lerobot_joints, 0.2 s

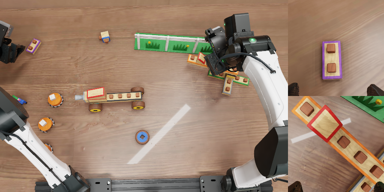R joints 5 98 85 -58 -3 -20, 396 -213 167, 35 4 -93, 40 -91 11, 58. L joints 36 141 127 -53 38 58, 510 505 111, 63 -31 -71, -48 -88 -4, 58. Camera 20 38 903, 33 -1 -94, -2 -100 0
{"right_j1.pos": 4.7, "right_j2.pos": 98.4, "right_j3.pos": 84.8, "right_j4.pos": -57.9, "right_j5.pos": -3.0, "right_j6.pos": -20.0, "right_grip.pos": 62, "left_j1.pos": 36.3, "left_j2.pos": 140.8, "left_j3.pos": 127.0, "left_j4.pos": -52.6, "left_j5.pos": 37.7, "left_j6.pos": 57.9, "left_grip.pos": 62}

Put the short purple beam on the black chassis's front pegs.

{"right_j1.pos": 4.7, "right_j2.pos": 98.4, "right_j3.pos": 84.8, "right_j4.pos": -57.9, "right_j5.pos": -3.0, "right_j6.pos": -20.0, "right_grip.pos": 61, "left_j1.pos": 37.0, "left_j2.pos": 141.1, "left_j3.pos": 121.1, "left_j4.pos": -46.5, "left_j5.pos": 37.3, "left_j6.pos": 54.9, "left_grip.pos": 61}
